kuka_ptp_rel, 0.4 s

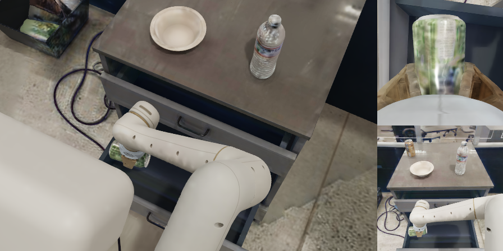R joints -5 49 71 98 -49 60 -17, 456 132 -313, 2 19 -98, 100 9 3, 65. Camera 43 -254 917, 42 19 -89, 42 -91 0

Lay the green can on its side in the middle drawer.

PTP_REL {A1 1.23, A2 5.01, A3 -2.54, A4 0.36, A5 -5.22, A6 -3.33, A7 2.93}
GRIP(55.1)
